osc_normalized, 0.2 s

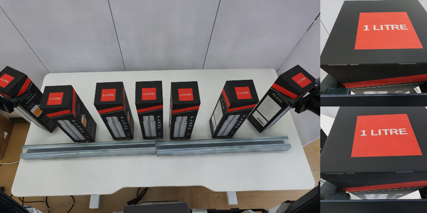R 424 -460 265, 83 48 -29, 49 -87 -3, 87. L 461 484 265, 84 -47 -29, -48 -88 3, 87. Camera 21 -11 891, 49 0 -87, -3 -100 -1

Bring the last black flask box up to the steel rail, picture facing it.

[0.004, 0.001, 0.006, 0.007, 0.004, 0.002, -0.65, 0.001, -0.001, 0.008, 0.004, -0.005, 0.010, -0.65]
